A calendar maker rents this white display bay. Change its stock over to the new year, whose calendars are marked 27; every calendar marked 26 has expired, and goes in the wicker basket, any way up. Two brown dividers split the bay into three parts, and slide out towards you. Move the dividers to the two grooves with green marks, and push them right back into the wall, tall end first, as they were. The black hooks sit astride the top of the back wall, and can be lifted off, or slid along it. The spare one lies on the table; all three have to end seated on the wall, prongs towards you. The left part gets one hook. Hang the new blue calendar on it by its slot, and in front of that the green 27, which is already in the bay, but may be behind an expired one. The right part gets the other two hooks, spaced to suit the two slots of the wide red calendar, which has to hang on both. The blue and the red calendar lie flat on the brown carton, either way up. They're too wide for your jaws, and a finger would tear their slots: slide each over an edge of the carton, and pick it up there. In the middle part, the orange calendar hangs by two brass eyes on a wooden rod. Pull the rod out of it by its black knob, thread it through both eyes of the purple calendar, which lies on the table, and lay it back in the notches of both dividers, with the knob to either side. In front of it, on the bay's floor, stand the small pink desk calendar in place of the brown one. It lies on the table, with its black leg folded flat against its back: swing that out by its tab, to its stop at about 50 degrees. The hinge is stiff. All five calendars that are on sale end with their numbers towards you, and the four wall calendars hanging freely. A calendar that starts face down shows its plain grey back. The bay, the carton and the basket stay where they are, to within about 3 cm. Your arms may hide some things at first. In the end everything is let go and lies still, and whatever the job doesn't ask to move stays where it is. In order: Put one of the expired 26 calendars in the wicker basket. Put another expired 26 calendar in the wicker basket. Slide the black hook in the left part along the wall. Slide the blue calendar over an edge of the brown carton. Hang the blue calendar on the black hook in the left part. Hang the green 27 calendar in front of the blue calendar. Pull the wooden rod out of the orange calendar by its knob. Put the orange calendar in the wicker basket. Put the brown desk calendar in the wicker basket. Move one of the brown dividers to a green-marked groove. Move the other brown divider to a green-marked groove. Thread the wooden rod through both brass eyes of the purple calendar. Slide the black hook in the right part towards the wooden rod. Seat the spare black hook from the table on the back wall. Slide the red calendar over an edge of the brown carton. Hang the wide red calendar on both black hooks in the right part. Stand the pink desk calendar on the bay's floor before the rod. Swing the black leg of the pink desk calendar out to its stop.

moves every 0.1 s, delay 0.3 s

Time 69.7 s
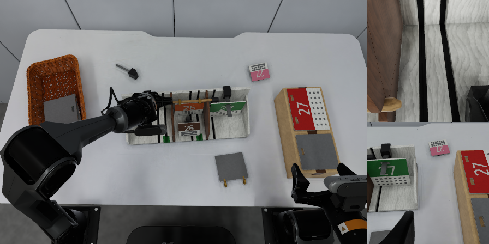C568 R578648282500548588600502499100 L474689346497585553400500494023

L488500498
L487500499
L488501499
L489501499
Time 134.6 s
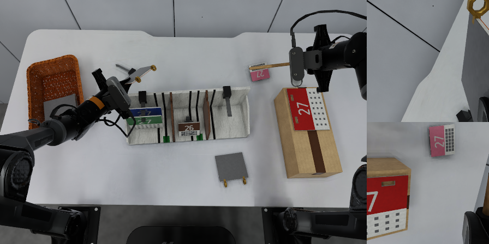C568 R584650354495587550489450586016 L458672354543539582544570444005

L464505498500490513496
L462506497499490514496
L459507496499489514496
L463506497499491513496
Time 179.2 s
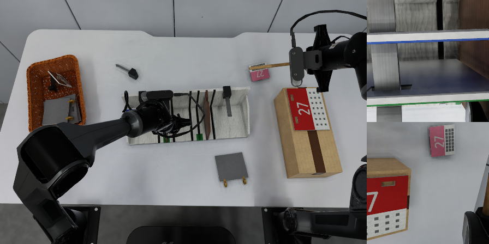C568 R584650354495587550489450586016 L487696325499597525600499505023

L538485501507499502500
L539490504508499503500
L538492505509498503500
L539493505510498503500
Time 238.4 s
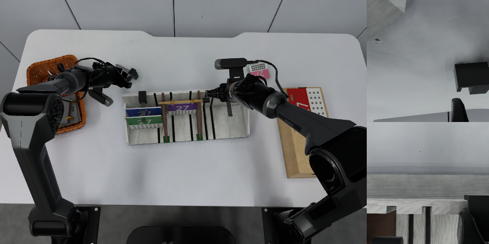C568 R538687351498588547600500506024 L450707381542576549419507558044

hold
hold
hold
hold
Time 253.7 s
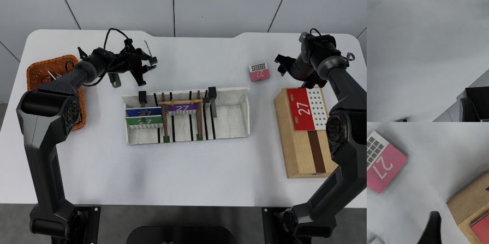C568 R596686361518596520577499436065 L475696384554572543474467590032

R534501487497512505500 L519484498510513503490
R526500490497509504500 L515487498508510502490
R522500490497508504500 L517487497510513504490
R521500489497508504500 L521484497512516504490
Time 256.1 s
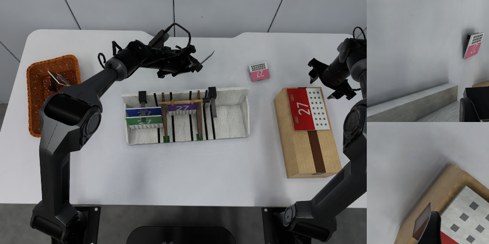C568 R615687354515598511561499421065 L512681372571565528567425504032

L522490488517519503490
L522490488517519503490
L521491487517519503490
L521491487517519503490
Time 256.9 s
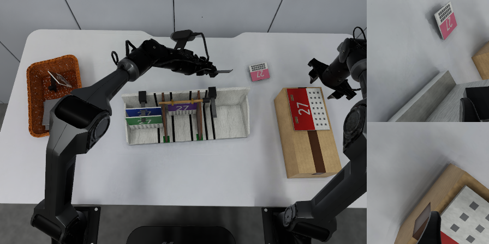C568 R615687354515598511561499421065 L524676366576562521563440451032

L519495486518519502490
L519495486518519502490
L520495486518518502490
L520495485518518502490
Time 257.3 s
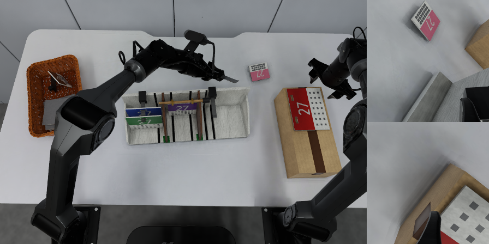C568 R615687354515598511561499421065 L529675362577561517552454428032

L520497485518518502490
L519498485518519502490
L519500485518519502490
L519500484518519502490
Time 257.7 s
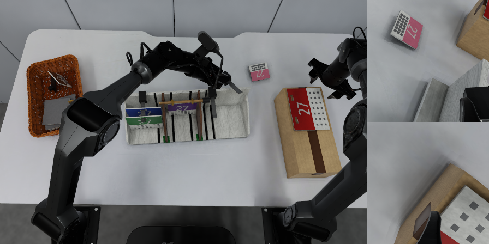C568 R615687354515598511561499421065 L535674358579560513537471412032

L518502485517518501490
L517504486516516501490
L512503490511511500490
L508504494506506500490
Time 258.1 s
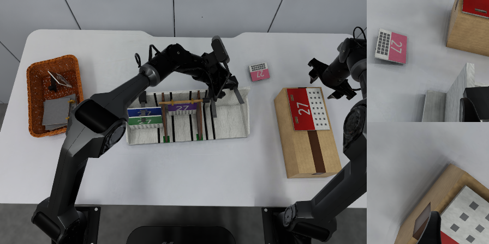C568 R615687354515598511561499421065 L541675354580560508518490402032

L506504498503503499490
L505505499502502499490
L505505499502502498490
L505504499
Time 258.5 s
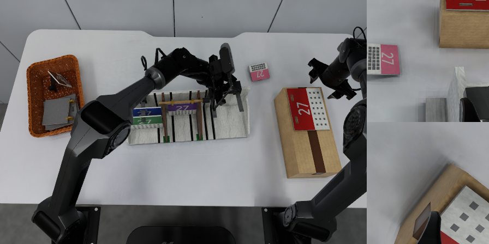C568 R615687354515598511561499421065 L543678352579561506508499400032

L505504500
L504504500
L503502500
L503499500
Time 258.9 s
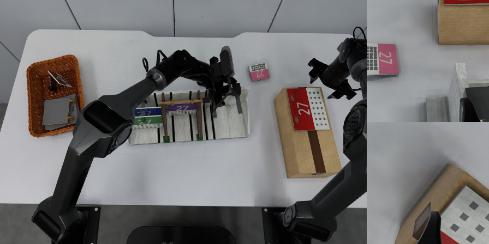C568 R615687354515598511561499421065 L543680352580560505506501400032

L502498500
L502498500
L502498500
L502498500
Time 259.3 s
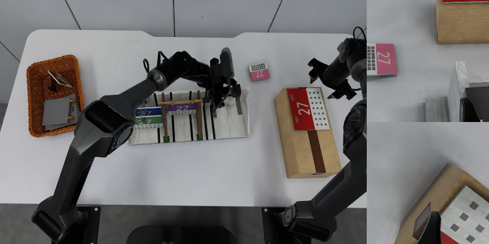C568 R615687354515598511561499421065 L543682351580560505505501400032

hold
hold
hold
hold
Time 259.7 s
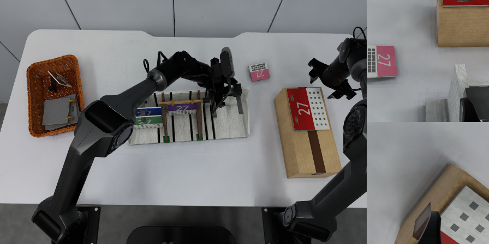C568 R615687354515598511561499421065 L544681352581559505506501400032

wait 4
L501500501501500502490
L501500501502500504490
L501500502502500505490
L501500503502500505490
L501500504502500504490
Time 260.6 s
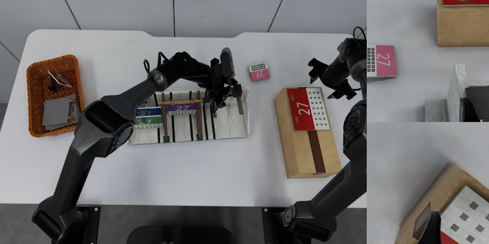C568 R615687354515598511561499421065 L544681351580560505506501400032

L500502502
L500503502
L500503502
L499503503
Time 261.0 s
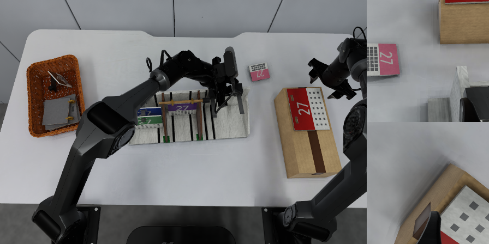C568 R615687354515598511561499421065 L545681352577563507506503400032

L499502504
L499502504
L498501504
L497502503
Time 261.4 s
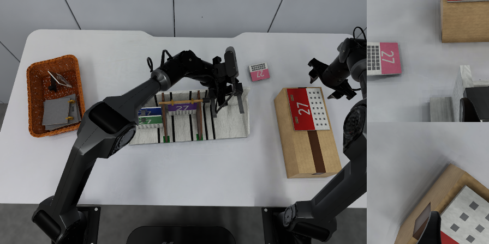C568 R615687354515598511561499421065 L545681353577563507506504400032

L497501502
L497502502
L497503502
L497505502
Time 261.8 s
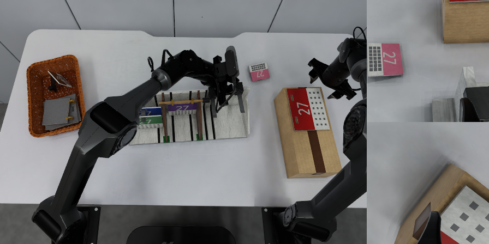C568 R615687354515598511561499421065 L545681353577563508506504400032

L497506501
L498507501
L498509501
L498511501
L497512500
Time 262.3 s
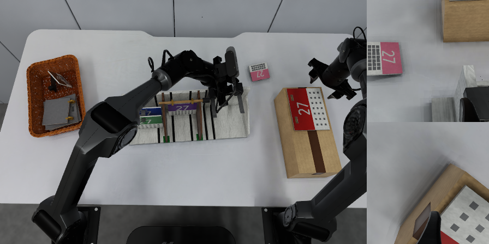C568 R615687354515598511561499421065 L545682353577563507506504400032

L497511500
L498510500
L498508500
L498507500
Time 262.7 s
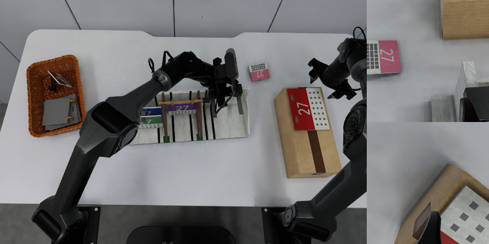C568 R615687354515598511561499421065 L545684353577564507505505400032

L498506500
L498506500
L498506500
L498505500
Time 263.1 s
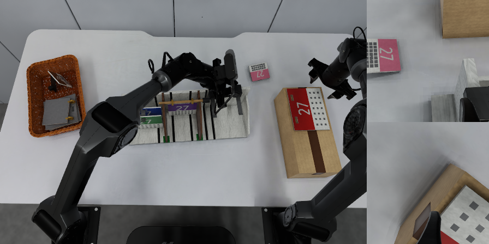C568 R615687354515598511561499421065 L545685353577564507505505400032

L499504500
L500502500
hold
hold
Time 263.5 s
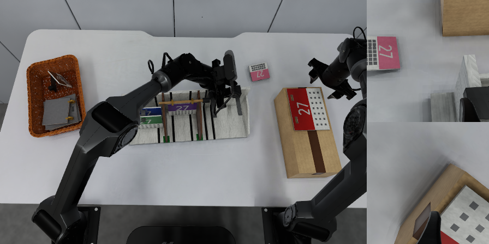C568 R615687354515598511561499421065 L545686353577564507505504400032

R501502501 L500501500500500500515
R501505501 L500501500500500500515
R502510502 L500501500500500500511
R503516502
R503519503 L495494500
R504521502 L490490500
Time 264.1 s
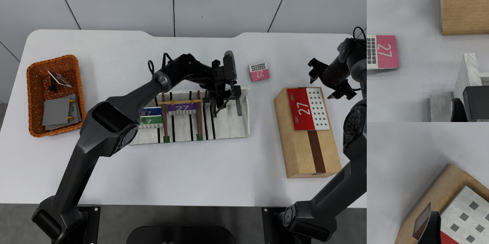C568 R615687354515598511561499421065 L545687353577564506506503400045

R503519500 L484481497499499500500
R503516499 L481472495499497499500
R503512498 L488470488496491500500
R503510498 L498472480492486500500
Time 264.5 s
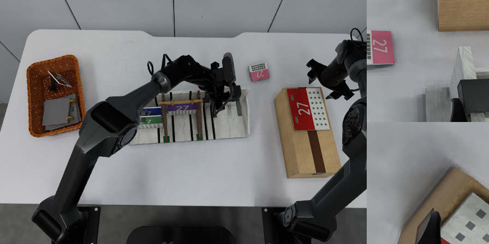C568 R615691355515598511562500421065 L543687351576565505505502400045

R502509496 L504478478490481500500
R501509494 L508483475490480501500
R500510491 L508488478491479500500
R500509489 L506490481492478499500
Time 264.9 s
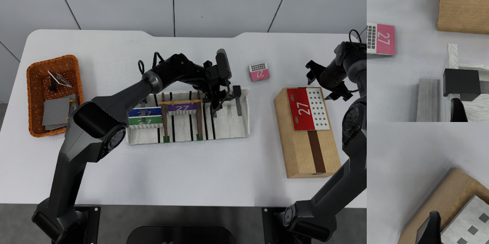C568 R615692355515598511562500421065 L539679347575566510519494402045

R498506486 L505492485494477497500
R498504484 L505492488495477496500
R496505478500501500500 L506492491496478494500
R495505475 L507491493496478492500
